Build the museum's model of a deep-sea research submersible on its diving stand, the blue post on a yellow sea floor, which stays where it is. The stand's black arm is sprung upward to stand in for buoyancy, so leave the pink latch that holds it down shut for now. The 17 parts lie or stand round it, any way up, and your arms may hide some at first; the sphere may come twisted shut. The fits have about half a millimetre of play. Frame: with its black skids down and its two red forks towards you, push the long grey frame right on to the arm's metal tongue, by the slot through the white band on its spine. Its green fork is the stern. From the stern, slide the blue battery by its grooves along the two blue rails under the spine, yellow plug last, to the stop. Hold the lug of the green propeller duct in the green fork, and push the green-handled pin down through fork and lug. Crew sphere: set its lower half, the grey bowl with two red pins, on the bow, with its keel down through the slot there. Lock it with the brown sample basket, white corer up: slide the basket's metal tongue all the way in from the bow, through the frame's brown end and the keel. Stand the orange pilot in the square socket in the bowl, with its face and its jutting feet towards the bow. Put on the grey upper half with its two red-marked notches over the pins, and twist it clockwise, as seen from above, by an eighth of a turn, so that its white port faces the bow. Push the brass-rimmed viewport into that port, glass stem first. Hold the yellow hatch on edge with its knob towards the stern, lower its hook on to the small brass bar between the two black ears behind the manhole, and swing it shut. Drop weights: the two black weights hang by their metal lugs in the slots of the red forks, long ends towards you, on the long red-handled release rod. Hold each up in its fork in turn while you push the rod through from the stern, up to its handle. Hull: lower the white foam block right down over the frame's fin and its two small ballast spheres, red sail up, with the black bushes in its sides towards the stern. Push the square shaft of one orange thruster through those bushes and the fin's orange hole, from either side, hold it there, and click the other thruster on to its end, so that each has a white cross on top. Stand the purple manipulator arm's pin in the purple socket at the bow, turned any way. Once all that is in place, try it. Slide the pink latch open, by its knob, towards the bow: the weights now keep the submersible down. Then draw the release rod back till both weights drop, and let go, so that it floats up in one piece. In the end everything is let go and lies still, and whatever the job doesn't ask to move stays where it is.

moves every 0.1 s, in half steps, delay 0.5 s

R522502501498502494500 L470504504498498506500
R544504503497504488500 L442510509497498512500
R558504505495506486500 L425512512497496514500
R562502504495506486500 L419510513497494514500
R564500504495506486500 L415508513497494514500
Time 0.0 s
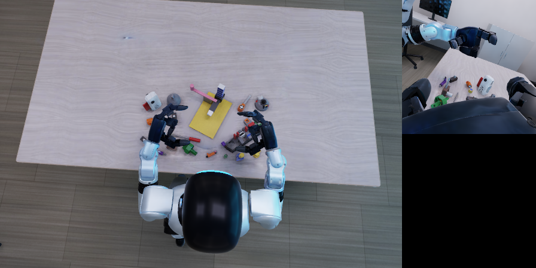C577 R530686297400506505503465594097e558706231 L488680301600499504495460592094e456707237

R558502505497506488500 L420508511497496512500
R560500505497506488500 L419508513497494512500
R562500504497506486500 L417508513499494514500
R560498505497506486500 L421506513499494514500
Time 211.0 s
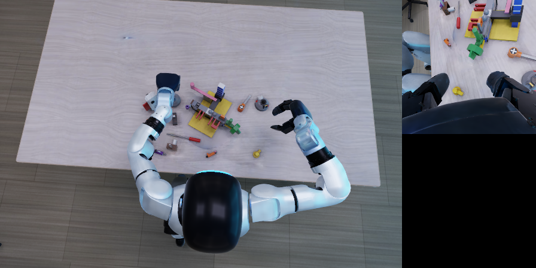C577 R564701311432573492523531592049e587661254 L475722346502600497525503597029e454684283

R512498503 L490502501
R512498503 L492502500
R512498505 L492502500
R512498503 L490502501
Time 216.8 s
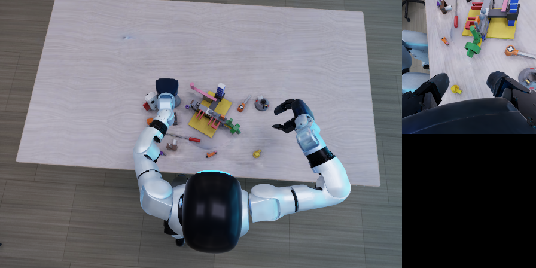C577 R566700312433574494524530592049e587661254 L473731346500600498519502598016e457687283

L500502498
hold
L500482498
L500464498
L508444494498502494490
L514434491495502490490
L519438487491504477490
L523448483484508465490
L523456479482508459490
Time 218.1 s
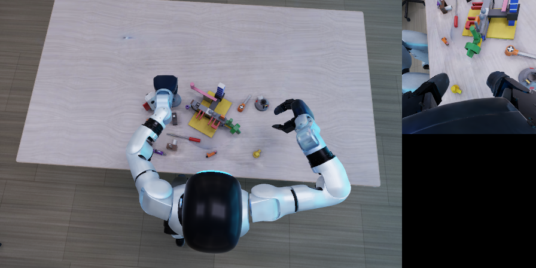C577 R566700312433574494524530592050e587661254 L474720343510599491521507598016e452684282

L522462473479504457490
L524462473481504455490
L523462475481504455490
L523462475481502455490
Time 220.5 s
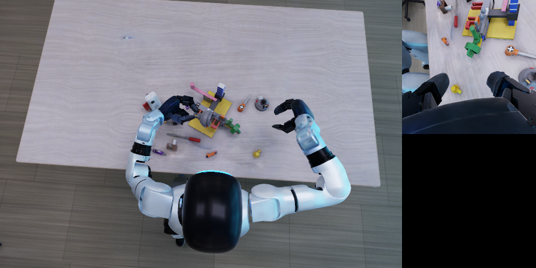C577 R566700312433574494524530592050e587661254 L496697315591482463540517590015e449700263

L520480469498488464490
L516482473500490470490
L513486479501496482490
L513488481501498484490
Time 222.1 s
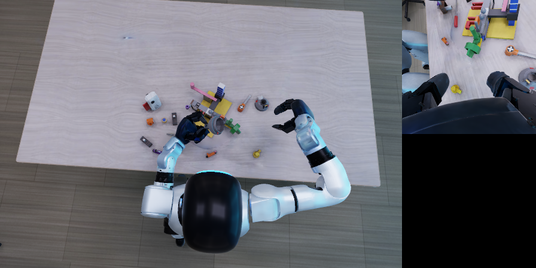C577 R566700312433574494524530592050e587661254 L503694304574433488524509597015e467710242

L507494490
L507494490
L505494490
L504494494
L502496496
L502496498
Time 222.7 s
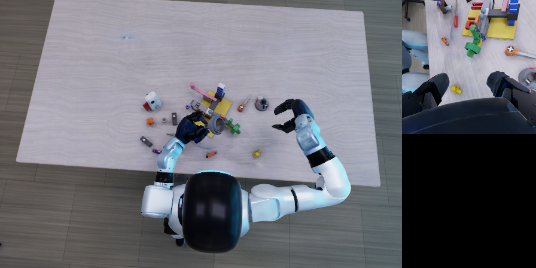C577 R566700312433574494524530592050e587661254 L503694304573433487524508597015e467710241

L500496498
L500496498
hold
hold
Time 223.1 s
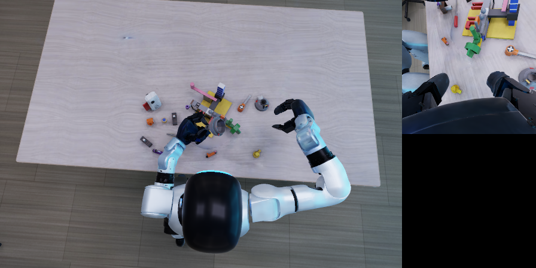C577 R566700312433574494524530592050e587661254 L504693303573433486525508596015e467710241

hold
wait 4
R484496509510490501506
R469492520522478503506
R455488527530470504508
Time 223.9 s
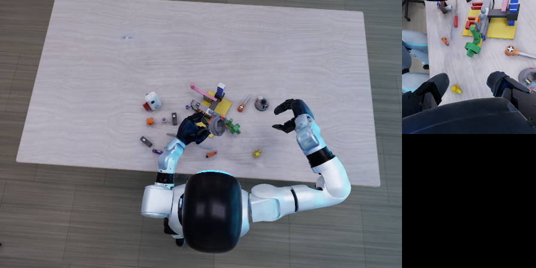C577 R566700312433574494524530592050e587661254 L504693303572432486526507596015e467710241

R451486527532466504507
R449484521532466504508
R449482517534468504508
R447482511532468506509
R444478509532466506508
R444476505533466508509
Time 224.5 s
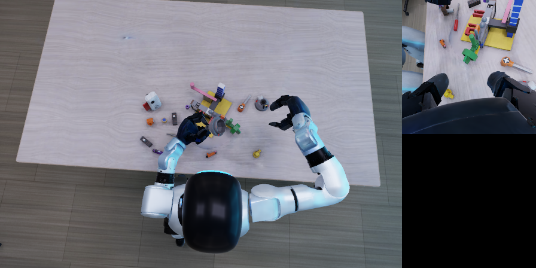C577 R560699316432573495511517598052e587663254 L504693303572432486526507596015e467710241

R444476499533466508508
R443476491533466510509
R443472489533466510508
R443470483533466510509
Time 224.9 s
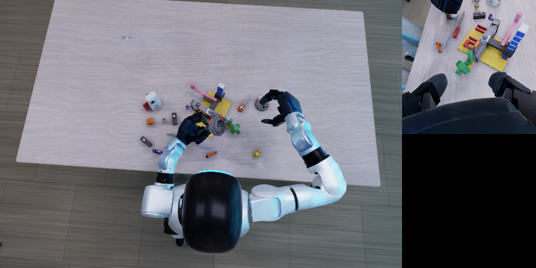C577 R552696319430572496492498600055e587666255 L504693303572432486526507596015e467710241

R445470479533466510508
R446472473533466512509
R448470471533466512508
R450472465531466512508
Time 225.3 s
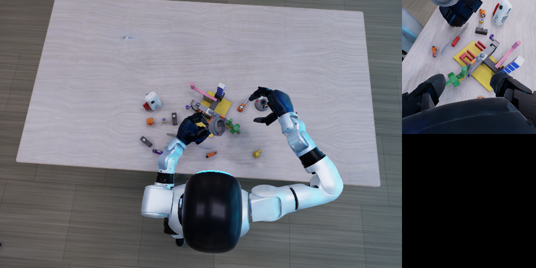C577 R543692318428569495474479594059e587669255 L504693303572432486526507596015e467710241

R452472461531466512507
R453472455531466512506
R455472452531466512505
R470480464521476509505e496522496
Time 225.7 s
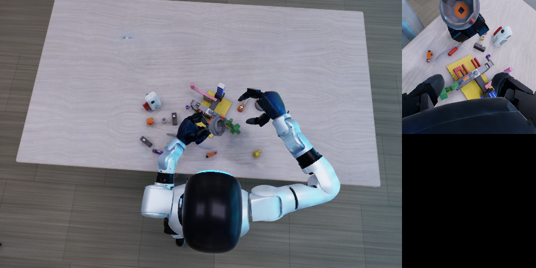C577 R534687315425566494459461582063e586671255 L504693303572432486526507596015e467710241

R474484467517478509505e494522496
R478488467517480509505
R476486465519478509505
R483490475512484507505
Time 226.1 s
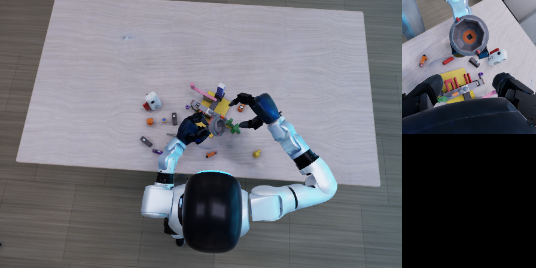C577 R527683309422563491448445565065e586674255 L504693303572432486526507596015e467710241

R483496481506490506500
R483500485502494504500
R481502485502494504500
R481506485500494504500
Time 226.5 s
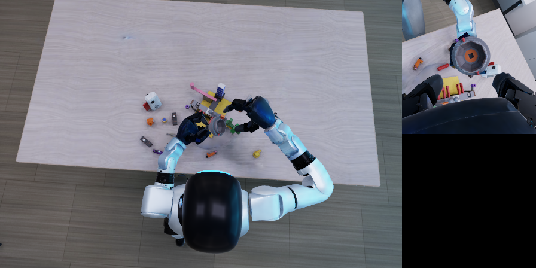C577 R523681304421560489444436552066e585677255 L504693303572432486526507596015e467710241

R481506485500494504500
R481506485500494504500
R485504487500496504500
R489502491
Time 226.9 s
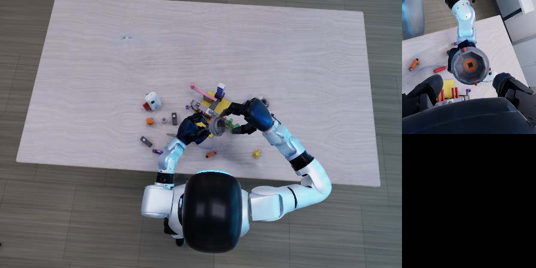C577 R521680302421560488442433547066e584679255 L504693303572432486526507596015e467710241

R492500492
R494500492
R494500492
R496500492
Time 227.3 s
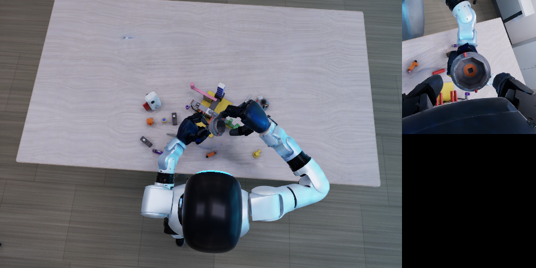C577 R519681301421560488442432545066e584680255 L504693303572432486526507596015e467710241

R496500492
R496500492
R496500492
R496500492
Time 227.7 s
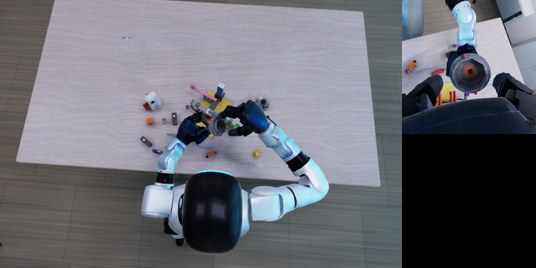C577 R518681301421560488442432545066e584680255 L504693303572432486526507596015e467710241

R496500492
R496500494
R498500496
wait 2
R490504497
R482506495498498500500
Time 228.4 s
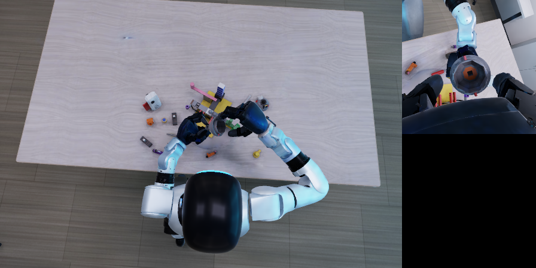C577 R518681300420559487442432545066e584680255 L504693303572432486526507596015e467710241

R480510495
R486506499
R488506499
R488506499
R488508499
